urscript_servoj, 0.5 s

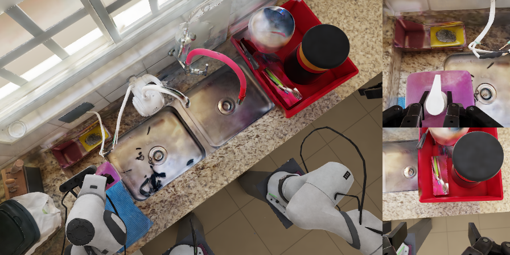R joints 9 -67 -41 -130 -34 88 -18, 201 -591 462, 26 -2 -97, -9 -100 0, 88. L joints -10 -19 18 -156 6 160 5, 484 329 235, 40 -1 -92, -5 -100 0, 29. Camera 318 16 1214, 13 -9 -99, -58 -82 0
servoj([0.1537, -1.1622, -0.7069, -2.2689, -0.5858, 1.5354, -0.3055]) # right
rq_move(1) # right
servoj([-0.1800, -0.3399, 0.3216, -2.7209, 0.1087, 2.7921, 0.0816]) # left
rq_move(170) # left

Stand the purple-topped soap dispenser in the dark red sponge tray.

servoj([-0.2438, -0.1922, 0.4650, -2.5329, -0.0487, 2.7299, 0.3043]) # left
rq_move(254) # left
